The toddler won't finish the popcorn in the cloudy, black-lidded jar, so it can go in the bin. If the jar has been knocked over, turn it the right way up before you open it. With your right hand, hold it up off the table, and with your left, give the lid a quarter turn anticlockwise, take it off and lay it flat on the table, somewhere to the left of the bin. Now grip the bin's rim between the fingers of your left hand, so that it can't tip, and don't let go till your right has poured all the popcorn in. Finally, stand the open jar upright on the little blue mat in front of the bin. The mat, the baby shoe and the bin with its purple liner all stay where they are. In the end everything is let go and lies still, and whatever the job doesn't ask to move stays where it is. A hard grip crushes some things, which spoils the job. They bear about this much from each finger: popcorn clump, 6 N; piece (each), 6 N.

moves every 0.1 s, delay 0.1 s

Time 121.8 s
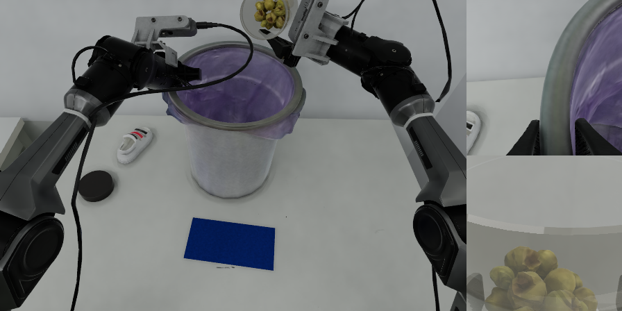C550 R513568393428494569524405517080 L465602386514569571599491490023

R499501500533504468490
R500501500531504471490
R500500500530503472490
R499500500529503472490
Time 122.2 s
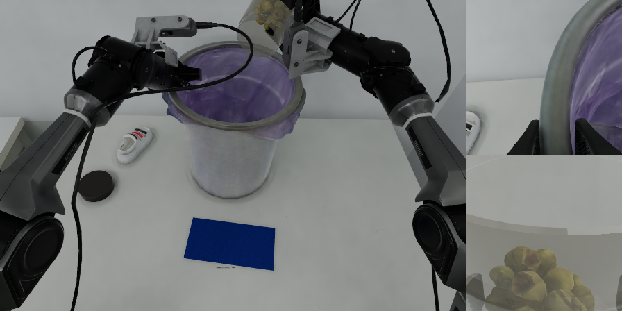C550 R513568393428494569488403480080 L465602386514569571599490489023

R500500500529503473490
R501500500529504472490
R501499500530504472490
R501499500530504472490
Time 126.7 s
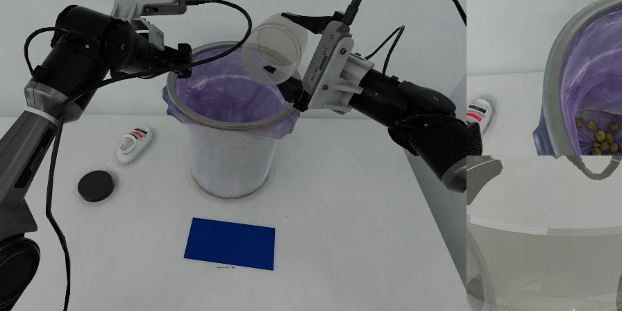C550 R512565358425494566528407524080 L463587375514569571599491490093

R488522461486493510490
R488526462485493510490
R488529463484493510490
R489532465484493510490
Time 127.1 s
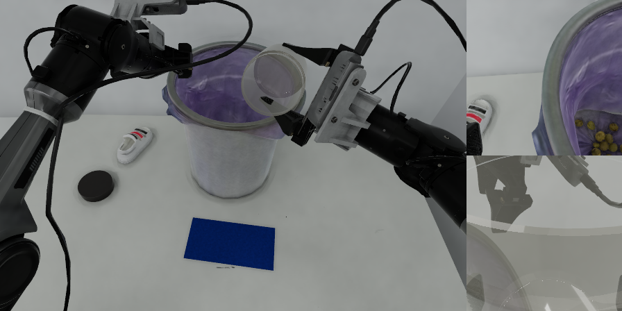C550 R510570345424495565536413535080 L463587375514569571599491490093

R489534467483492510490
R488537469483492510490
R488539470483492510490
R487541472482493510490
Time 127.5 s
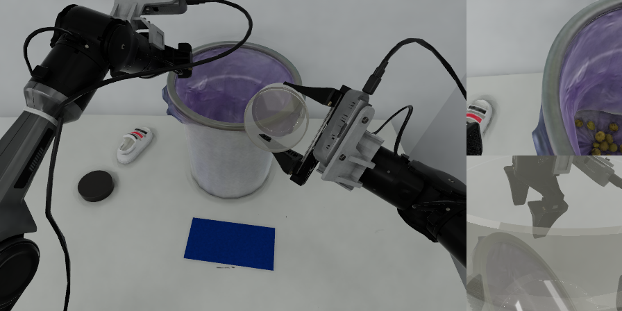C550 R510578334423497564542423548080 L463587375514569571599491490093

R488542473482493510490
R487543476482494509490
R487544478482494509490
R486545482482494509490
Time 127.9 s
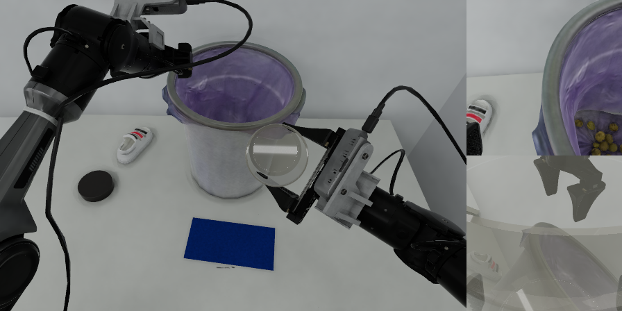C550 R510590325424502565549437560080 L463587375514569571599491490093

R485546485482495509490
R483545490482496509490
R482546494482497508490
R480547499482498507490
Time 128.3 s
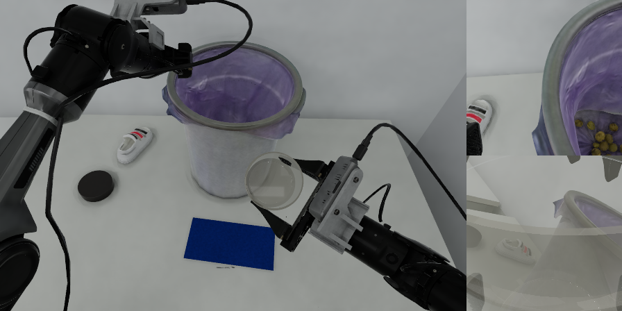C550 R509604322425509566555453569080 L463587375514569571599491490093

R479547502482498507490
R477545504483499506490
R476543506485500506490
R475542506486501506490
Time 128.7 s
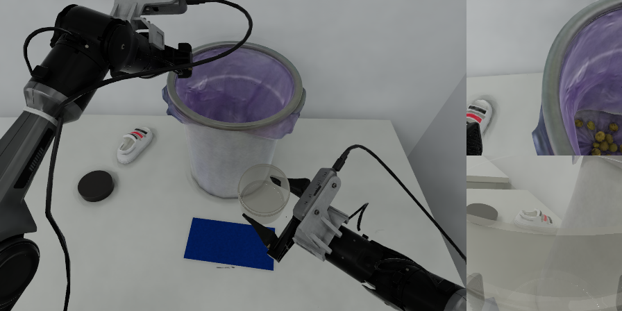C550 R507619323429521567562472574080 L463587375514569571599491490093

R475540507487501506490
R474539506489502506490
R473536506491502506490
R472533506493502506490
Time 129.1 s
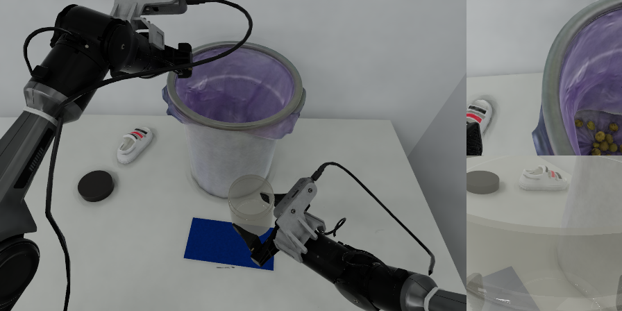C550 R503636325435535567568488572080 L463587375514569571599491490093

R472529506495502507490
R474527505498501507490
R477523504501500506490
R480514503504498506490
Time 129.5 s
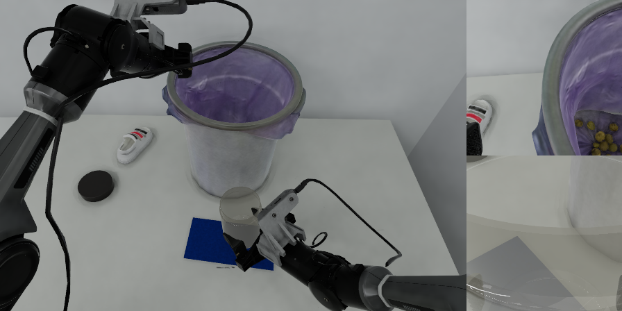C550 R500650327441545567575499567080 L463587375514569571599491490093

R482508502507496506490
R483505502508495506490
R483502501509495506490
R484501500508495506490
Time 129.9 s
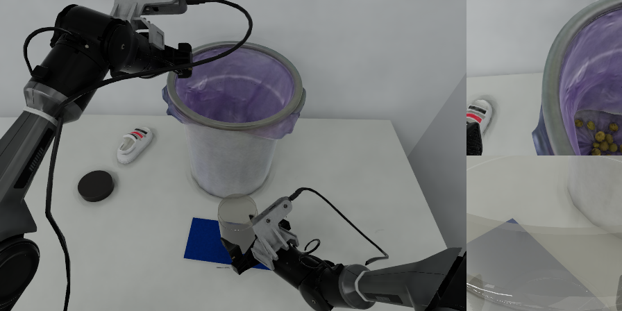C550 R499658327443547567576501565080 L463587375514569571599491490093

R485499499508494506490
R486498499508494506490
R486497498508494506490
R485497497508494506490
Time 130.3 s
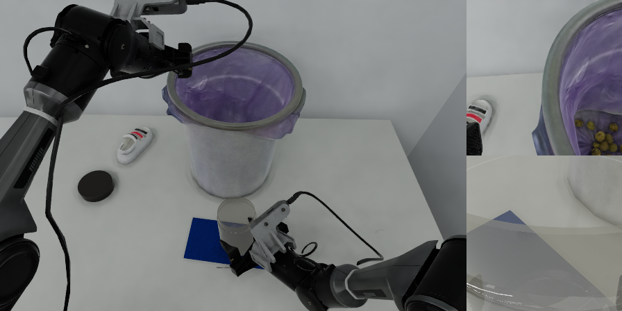C550 R498661328443547567577501564080 L463587375514569571599491490093

R485496497508493506490
R487497496507494505490
R487499496507494505490
R487498495506493504490
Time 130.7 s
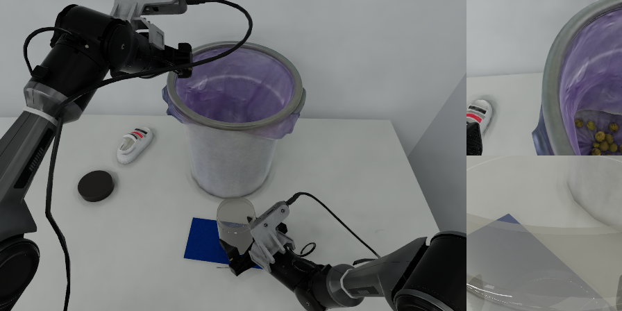C550 R498661329442544569577501564080 L463587375514569571599491490093

R488498495506494504490
R488498494505494504490
R488498494505493504490
R488498494505494503490
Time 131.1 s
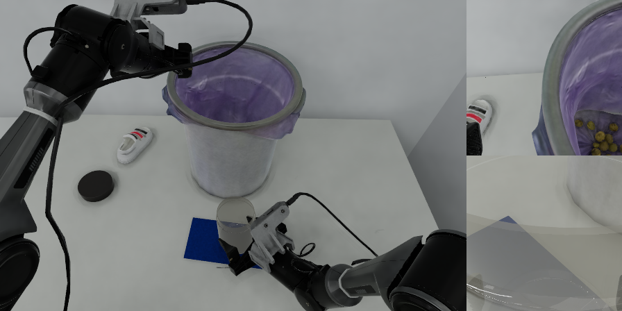C550 R498661329442543569577500564080 L463587375514569571599491490093

R488498494505494503490
R490497494504494503490
R492496495503495503490
R494496496503497502490
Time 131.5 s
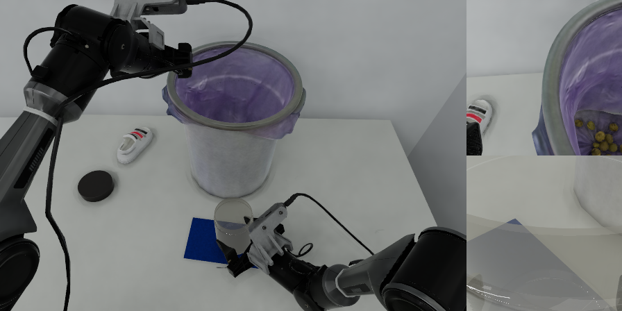C550 R496661328439541568574500567080 L463587375514569571599491490093

R497497498
R500497500
R501496501
R501497502
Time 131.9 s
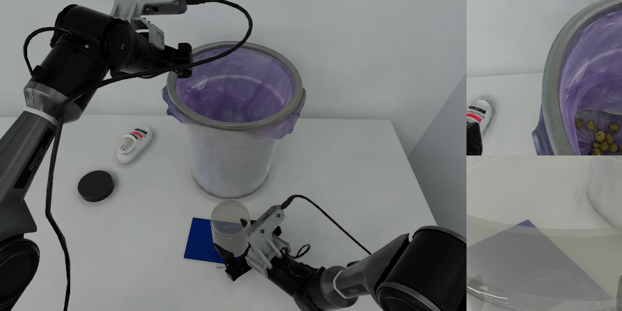C550 R494662327437539567573500569080 L463587375514569571599491490093

R501497502
R501497502
R501497502
R500497502
R500497502
R500498501
R500498501
R500498501
R500498501
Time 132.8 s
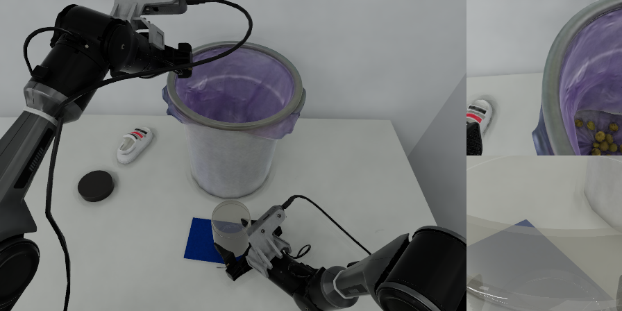C550 R495662327437539567573500568080 L463587375514569571599491490093

R499498500
R499498500500499500515
R500498500500500500515
R500499500500500500513
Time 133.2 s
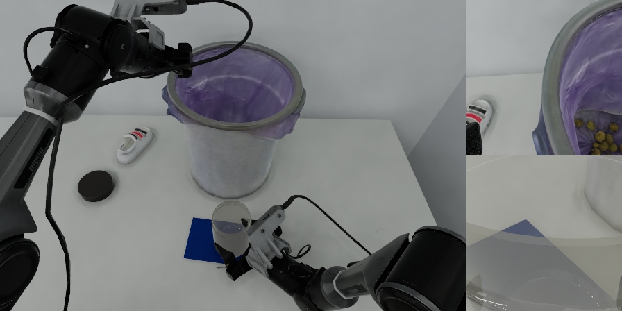C550 R495661327437539567573500568087 L463587375514569571599491490093

hold
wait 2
R504497495
R509494490
R516490484
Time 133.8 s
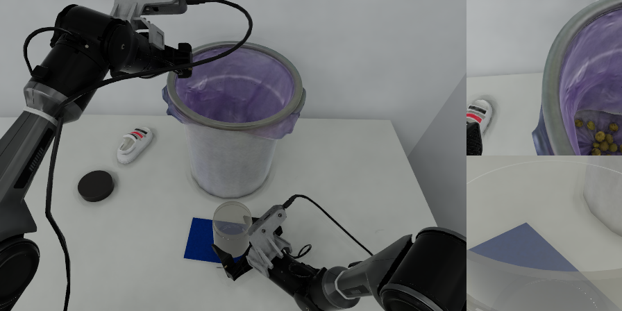C550 R495660327437539568573500568093 L463587375514569571599491490093

R519489481
R515492485
R517491483
R519490481
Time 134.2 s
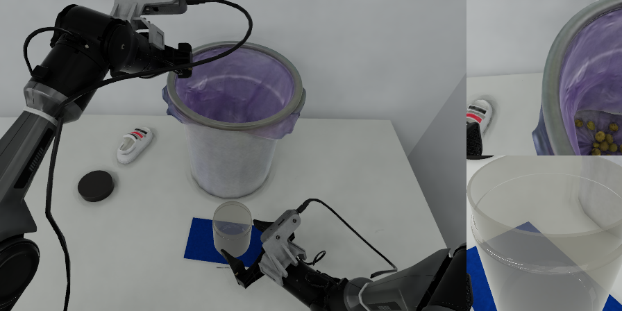C550 R500655322437537568573500568093 L463587375514569571599491490093

R517493483
R512498488
R508502492
R506503493
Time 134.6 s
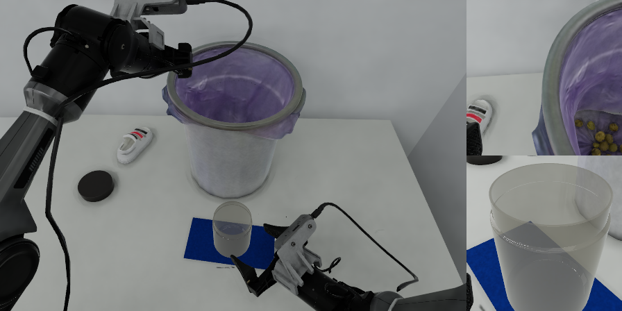C550 R505650317437537568573500568093 L463587375514569571599491490093

R504505496
R502507497
R501508498
R501508498
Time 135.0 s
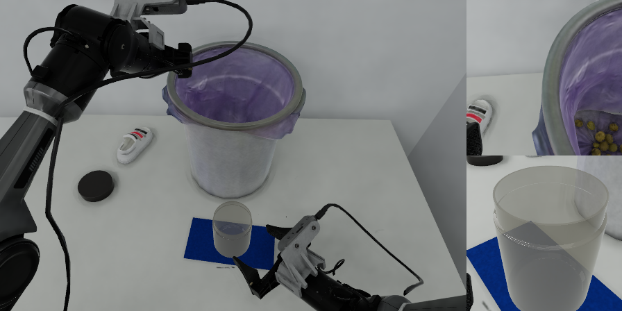C550 R506650316437537568573500568093 L463587375514569571599491490093

R502507499
R502507499
R501507499
R501505499
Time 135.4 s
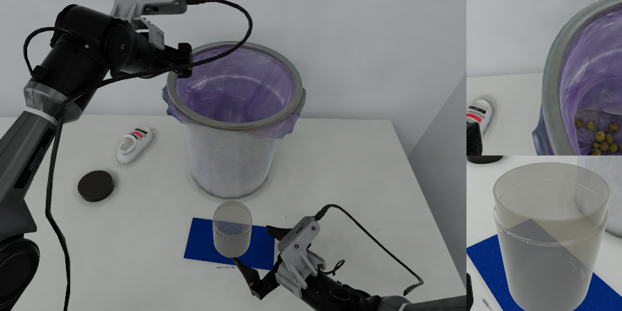C550 R506650316437537568573500568093 L463587375514569571599491490093

R501504500
R501504500
R500503500
R500502500
hold
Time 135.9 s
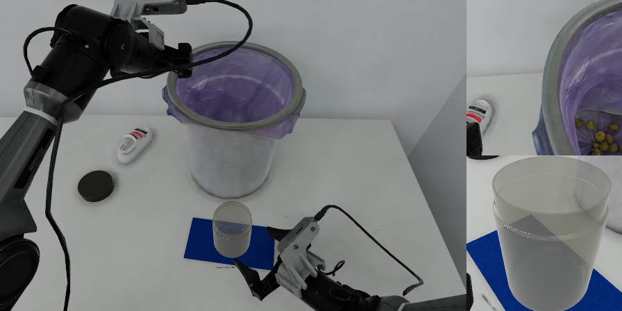C550 R506651315437539567573500568093 L463587375514569571599491490093

hold
hold
hold
hold
